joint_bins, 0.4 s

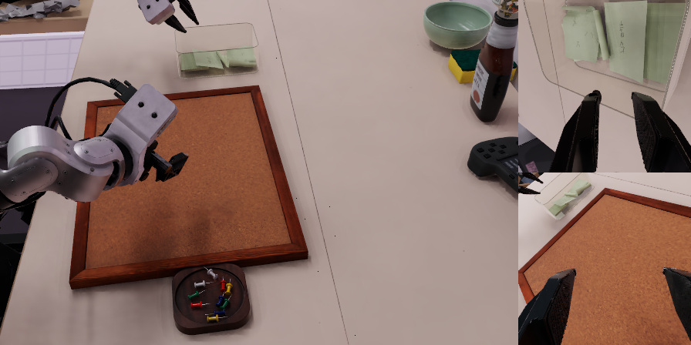R joints -30 -50 3 -6 52 53 43, 311 -110 109, 42 81 -41, 73 -57 -38, 66. L joints -42 82 -45 -9 1 29 -40, 337 289 78, 57 7 -82, -82 -5 -57, 23. Camera 396 -746 592, 5 76 -65, 100 -8 -1

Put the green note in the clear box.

128 128 128 128 128 128 128 206 136 169 150 93 99 136 122 75
